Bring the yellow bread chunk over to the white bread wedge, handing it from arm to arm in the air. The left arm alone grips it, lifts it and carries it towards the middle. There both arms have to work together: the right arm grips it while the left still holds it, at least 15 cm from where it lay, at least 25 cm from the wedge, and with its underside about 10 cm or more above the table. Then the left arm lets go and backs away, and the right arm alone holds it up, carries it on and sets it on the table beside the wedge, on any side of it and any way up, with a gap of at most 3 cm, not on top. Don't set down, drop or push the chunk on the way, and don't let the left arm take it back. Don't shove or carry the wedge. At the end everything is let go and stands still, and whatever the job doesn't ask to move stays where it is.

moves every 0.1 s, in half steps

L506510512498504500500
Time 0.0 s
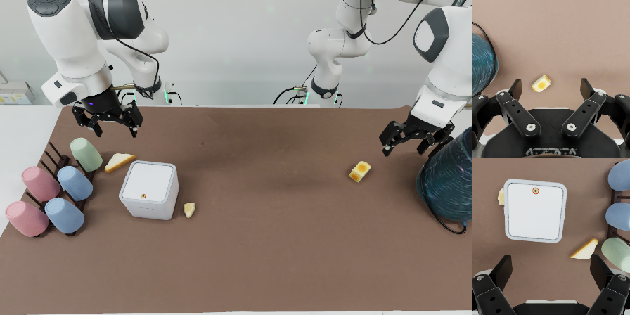C554 R428647371502600501400502502088e410584489 L610646360502600496400502493087e610590482

L511518524498506502500
L521536547494514502500
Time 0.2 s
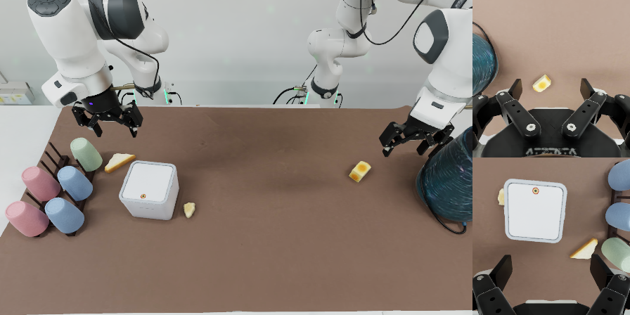C554 R428647371502600501400502502088e410584489 L611648360502600496400502494087e610590482

L528546567492522504500
L522536571490520504500
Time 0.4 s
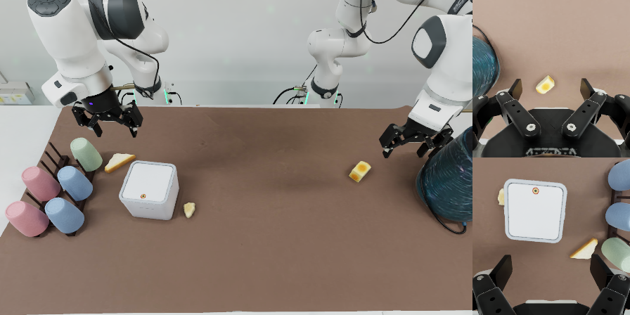C554 R428647371502600501400502502088e410584489 L614652362502600495400502499087e610588486

L522538585490522506500
L522540589486526508500
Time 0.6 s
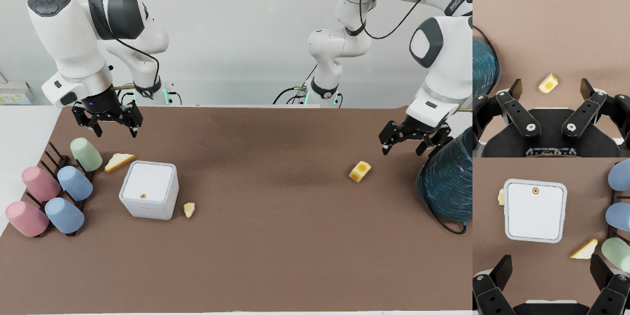C554 R428647371502600501400502502088e410584489 L616655366501600493400501504087e611586491

L523550595486530508500
L518540579488524508500
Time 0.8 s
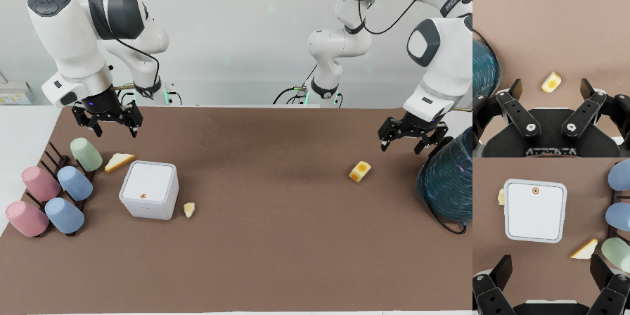C554 R428647371502600501400502502088e410584489 L618658371499600491401500512087e611585497

L516544580486526508500
L516546578484530508500
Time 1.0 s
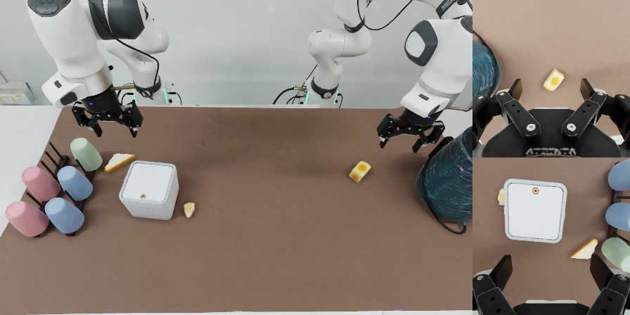C554 R428647371502600501400502502088e410584489 L620662376497599489402499518087e611584502

L516552580484532508500
L520558585482534510500
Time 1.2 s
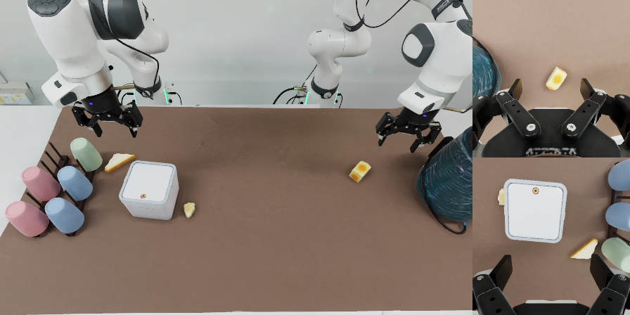C554 R428647371502600501400502502088e410584489 L622666380495599487403498526087e611583507

L518560587482536510500
L516558582482534510500
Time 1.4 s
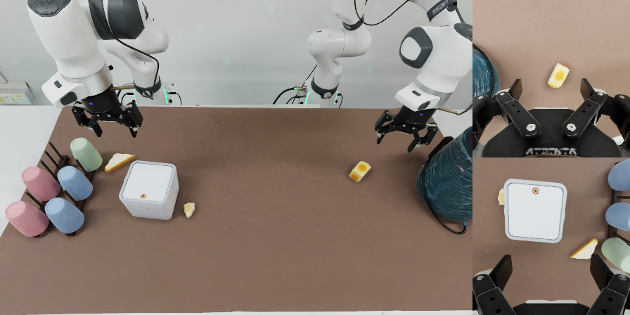C554 R428647371502600501400502502088e410584489 L624671385492599485406497535087e612583511

L514560580482534508500
L510564574482534508500
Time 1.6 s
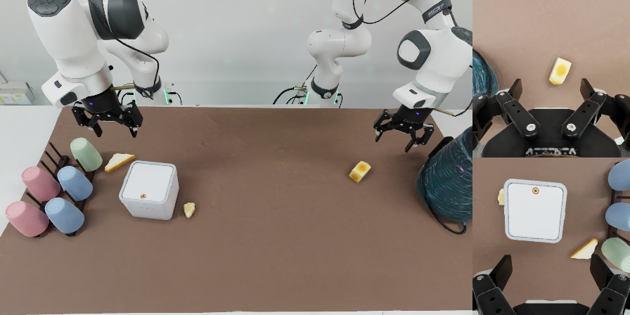C554 R428647371502600501400502502088e410584489 L626677390489598483410497543087e612582515

L506566572480534507500
L502572566480534509500
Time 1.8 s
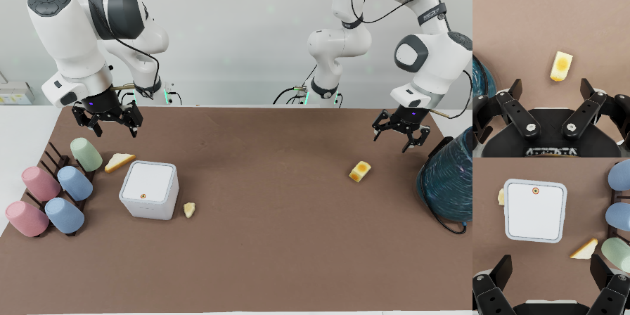C554 R428647371502600501400502502088e410584489 L628682394486597481414497550087e613583518

L496570558482532508500
L491560548484526508500
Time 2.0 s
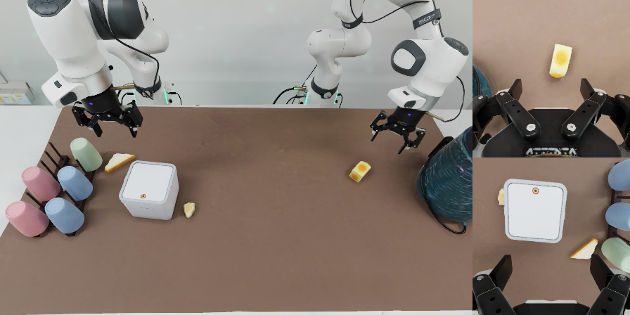C554 R428647371502600501400502502088e410584489 L630689398483596480418497557087e614583520

L485550534486522506500
L481540522486518506500
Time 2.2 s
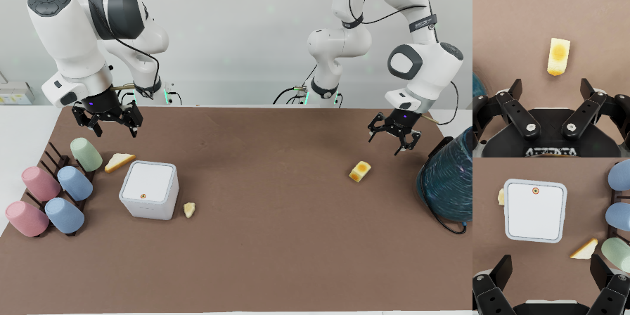C554 R428647371502600501400502502088e410584489 L630693401481596479421498561087e614583520

L480530513488514506500
L482524508490510506500
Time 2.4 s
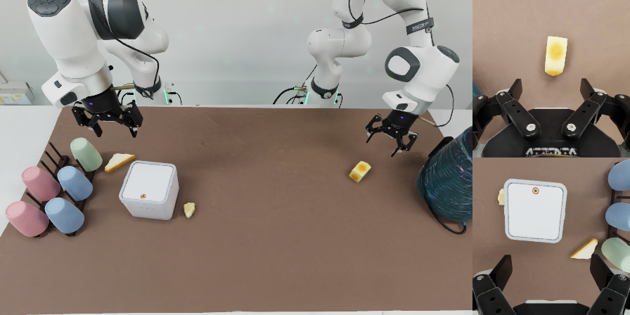C554 R428647371502600501400502502088e410584489 L629696402480595478423498564087e615583520

L484520504490508504500
L486518498492508504500
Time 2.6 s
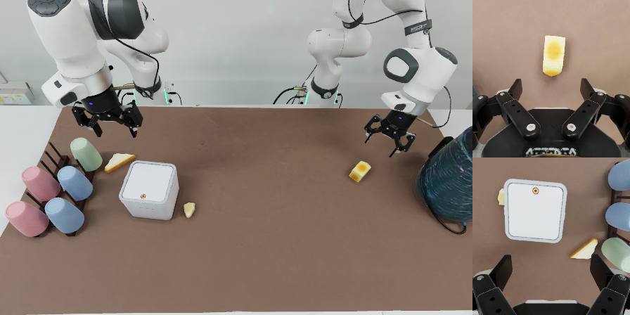C554 R428647371502600501400502502088e410584489 L629698402479595478424498565087e615583520

L486518496492506504500
L488518494492506502500
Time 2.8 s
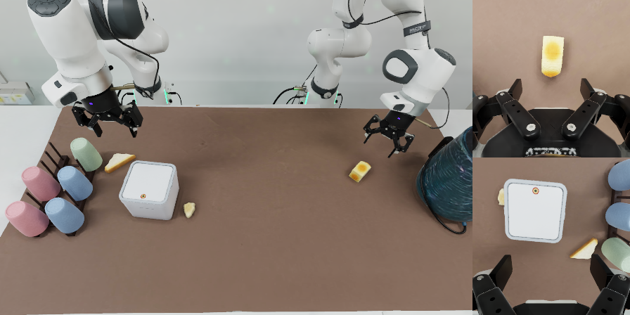C554 R428647371502600501400502502088e410584489 L628699403478595477425498566087e615583520

L488520492494504502500
L488520492494504502500
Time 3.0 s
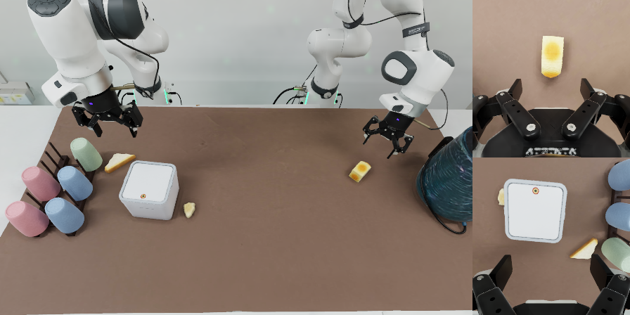C554 R428647371502600501400502502088e410584489 L628700402478595477426499567087e616583519

L490514492494504502500
L492510494494502502500
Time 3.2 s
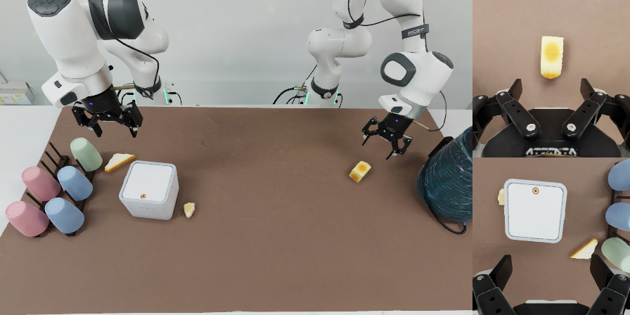C554 R428647371502600501400502502088e410584489 L628701402477595477426499568087e616583518

L492506494494502502500
L492502494494502502500
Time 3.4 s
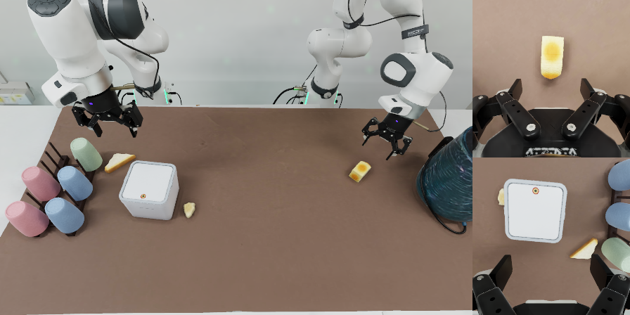C554 R428647371502600501400502502088e410584489 L628701402477595477426499568087e616583518

L492502496
L492502496
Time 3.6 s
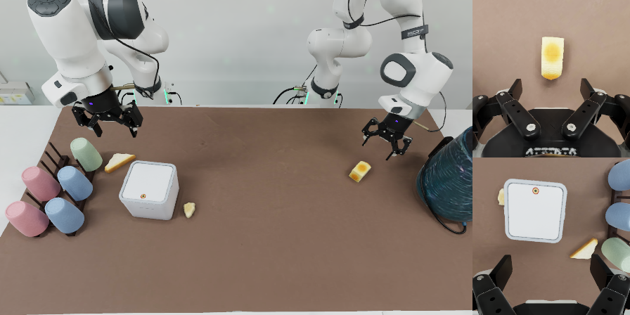C554 R428647371502600501400502502088e410584489 L627701402477594476427499568087e616583518

L492502498
L494502500
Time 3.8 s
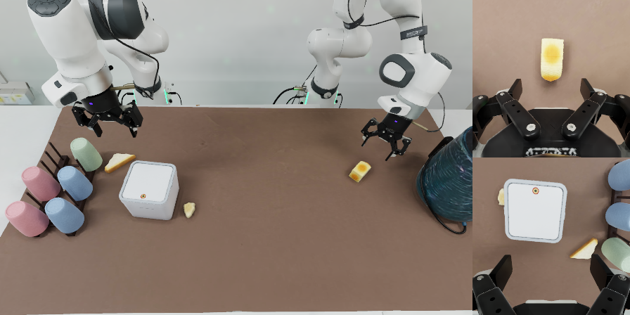C554 R428647371502600501400502502088e410584489 L627701402477594475427500568087e616583518

hold
hold
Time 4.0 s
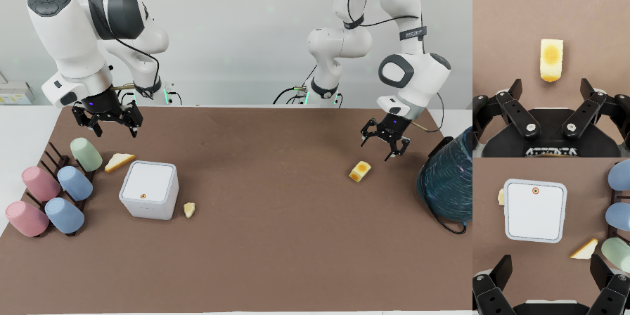C554 R428647371502600501400502502088e410584489 L627702401476594475427500568087e616583518

hold
hold
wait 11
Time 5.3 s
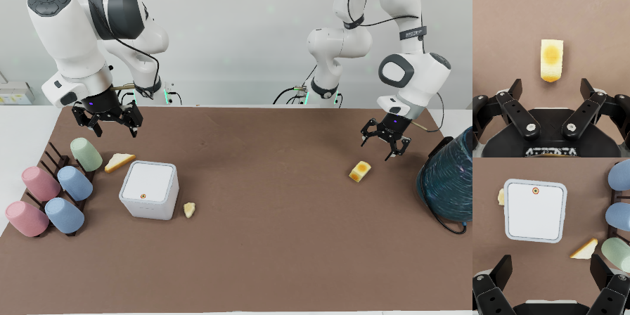C554 R428647371502600501400502502088e410584489 L627701401476594475427500568087e616583518

hold
hold
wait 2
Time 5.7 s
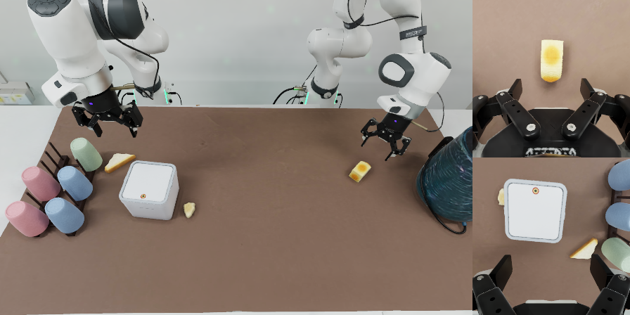C554 R428647371502600501400502502088e410584489 L627701401476594475427500568087e616583518

L498514498502500500486
L494528496502500500486
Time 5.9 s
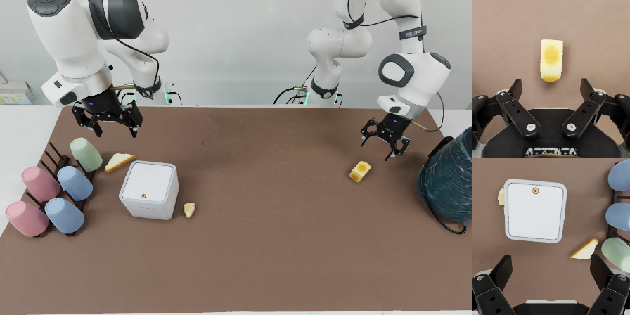C554 R428647371502600501400502502088e410584489 L626702402476594475427500568081e616583518

L490548490500500500486
L486564484
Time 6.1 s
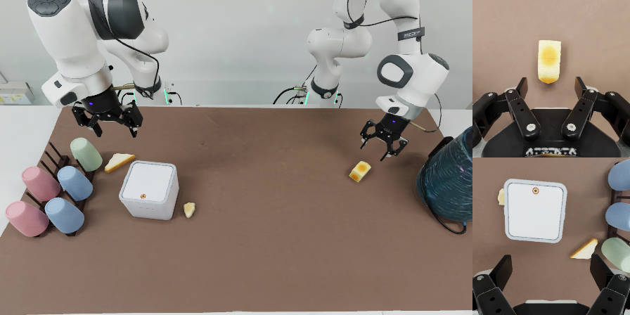C554 R428647371502600501400502502088e410584489 L625703402475593474427499568073e616583517

L489574478
L493578476
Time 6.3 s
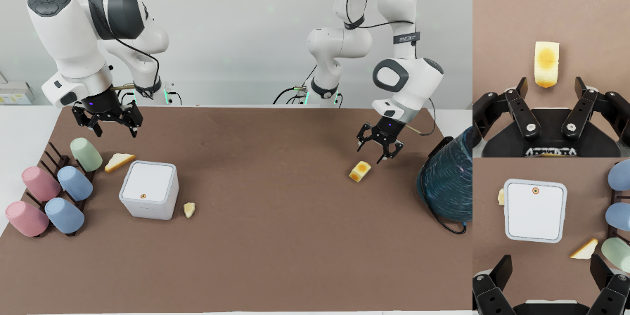C554 R428647371502600501400502502088e410584489 L623707401474593473427500568073e616583514

L497568474504500496500
L501558476504500496500
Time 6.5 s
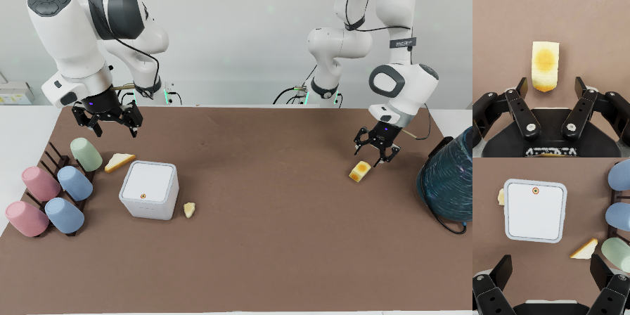C554 R428647371502600501400502502088e410584489 L622711401475593474427499568073e616583510

R512502504498496498500 L505540478504500496500
R522504509498492498500 L507524478
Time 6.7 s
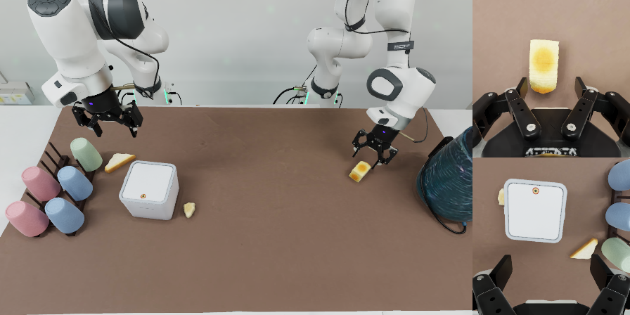C554 R428647371502600501400502502088e410584489 L622714401475593474426499568073e615583508

R542508515494484494500 L507514478
R557510522492476492500 L507512478
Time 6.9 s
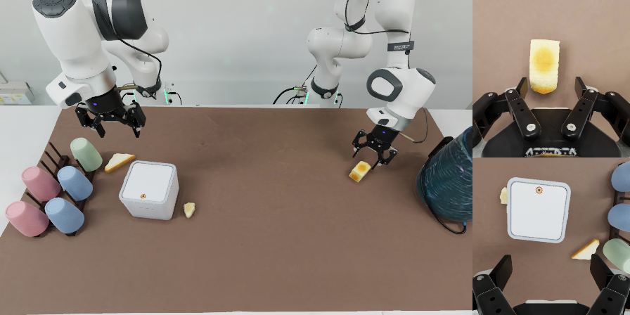C554 R431648371503600501400503498088e410584489 L622714401475593474426499568073e615583508

R571510528488468488500 L507512478
R577510538486462486500 L507512478
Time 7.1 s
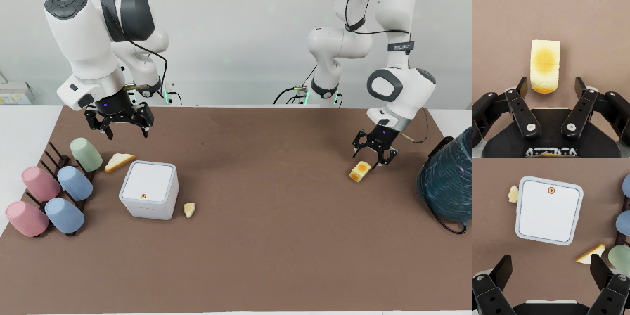C554 R436649371505600499401505491088e410584490 L622714400475593474426499568073e615583507

R577508542484460484500 L507512480502500496460
R573506544484458484500 L504512486502500496460
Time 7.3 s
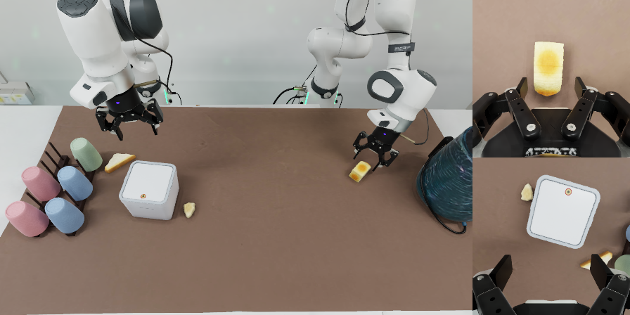C554 R442650373509600497402508481088e411583493 L623715399476594475427499568066e615583505

R569506544484458484500 L502510492502500498460
R565508542484458482500 L502504498500500500460
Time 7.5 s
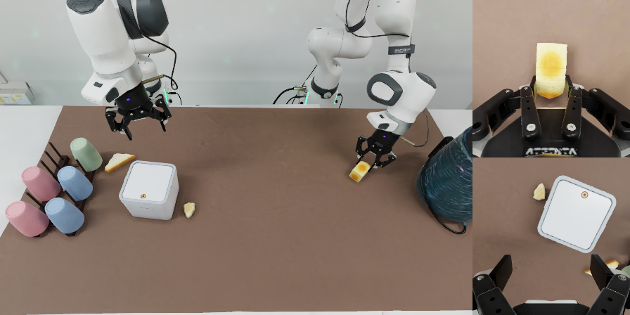C554 R448651376513599495405511470088e411583496 L623716398477594475427500568038e615584504

R563508540484458482500 L500500500500500500460
R563508538484458484500 L500496504500500500467
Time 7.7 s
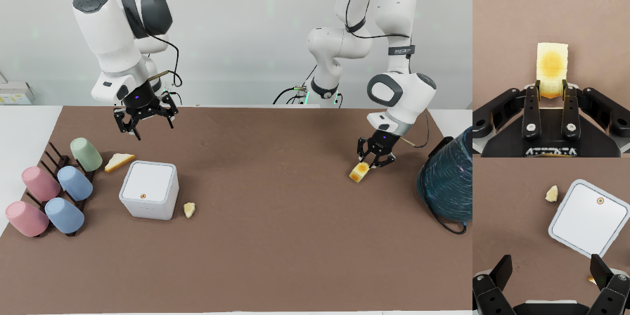C554 R452652377517598493409513460088e411582499 L623716398477594475427500568031e615584503

R561508536482458484500 L498480504500500500469
R563506536482458484500 L496464504500500500469
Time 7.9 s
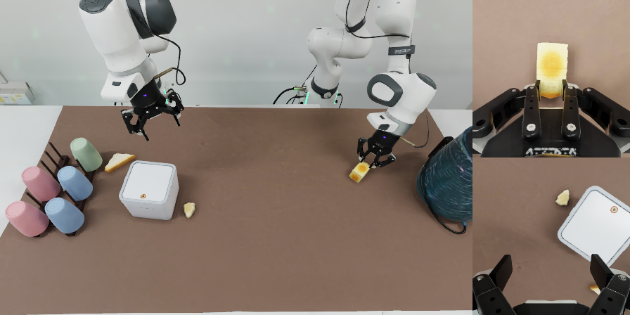C554 R457653379521597492414515451088e411582500 L623716397477594475427500568031e615584503

R559506536484458484500 L484438506500500500469
R557504536484460484500 L472414509
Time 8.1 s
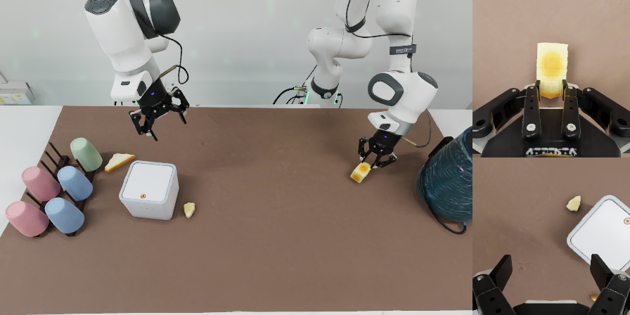C554 R461654381526596491421516441088e410582502 L623713396477594475427501568031e615583504

R541502527486470486500 L468418515
R535500525488474488500 L453414519502502502490
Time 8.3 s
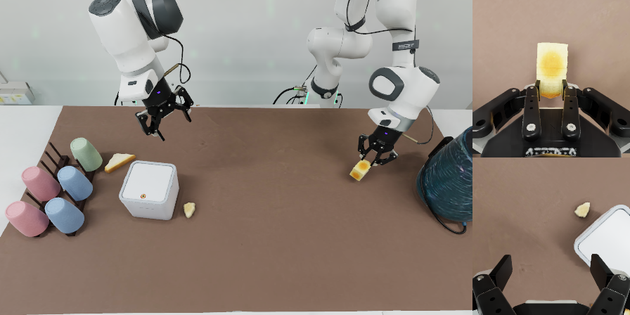C554 R465654382529595491426517435088e410582503 L620708395477594474427501568031e615583508

R533500523488476488500 L445418525502506502490
R535500523488474488500 L437418526502510500490
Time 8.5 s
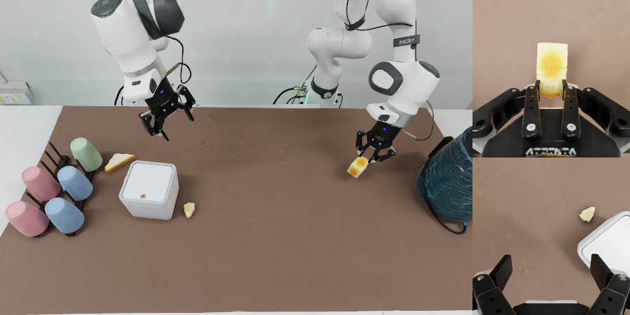C554 R467655383531595491430517431088e410582503 L616703395475593474429500570031e615583512

R527498521490480490500 L453436525504508498490
R529498521490480490500 L449440525504510498490
